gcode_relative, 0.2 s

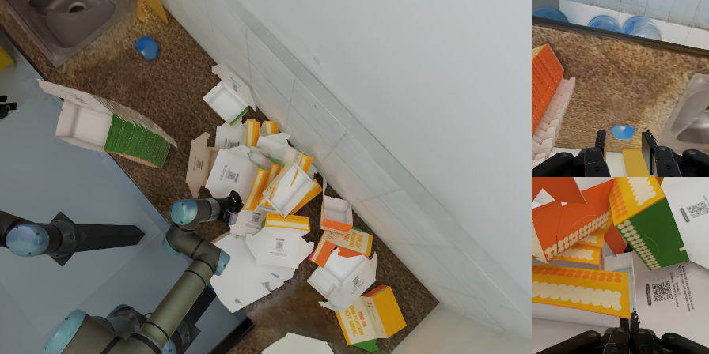R 572 -217 159, 42 -36 -83, -89 -32 -31, 2. L 367 536 440, 50 1 -86, -2 100 1, 36. Camera 564 -340 1495, 11 9 -99, 62 -78 0

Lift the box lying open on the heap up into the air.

T1 G91 G1 X-0.2 Y4.1 Z3.6 A0.3 B-0.3 C0.8 S0.0
T2 G91 G1 X0.9 Y-3.8 Z4.1 A0.0 B0.0 C0.0 S36.0
